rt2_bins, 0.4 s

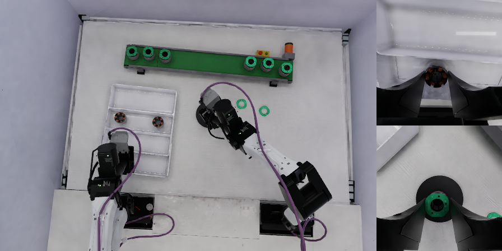R 372 8 43, 52 50 -69, 70 -72 1, 43. L 173 320 40, 49 1 -87, 2 -100 0, 44. Camera 159 77 1064, 15 1 -99, 5 -100 0

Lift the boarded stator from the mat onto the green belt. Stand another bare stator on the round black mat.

0 128 128 157 126 130 128 255 128 128 146 128 127 128 255
